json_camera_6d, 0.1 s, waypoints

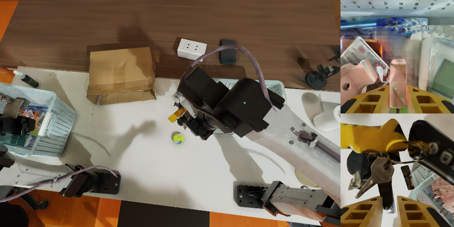R 82 27 528, -13 17 98, 70 -69 21, 13. L -556 38 725, 11 -1 99, 98 14 -10, 15. Camera 719, -4 -32 -95
{"right": {"position": [0.082, 0.027, 0.528], "rotation": [-0.707, -0.707, 0.027, 0.696, -0.687, 0.210], "gripper": 0.013}, "left": {"position": [-0.556, 0.038, 0.725], "rotation": [0.141, -0.990, -0.021, 0.984, 0.143, -0.104], "gripper": 0.015}}

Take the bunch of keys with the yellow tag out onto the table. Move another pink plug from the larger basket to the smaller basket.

{"right": {"position": [0.047, 0.038, 0.531], "rotation": [-0.488, -0.871, 0.047, 0.869, -0.481, 0.120], "gripper": 0.000}, "left": {"position": [-0.567, 0.032, 0.707], "rotation": [0.141, -0.990, -0.012, 0.984, 0.142, -0.103], "gripper": 0.000}}
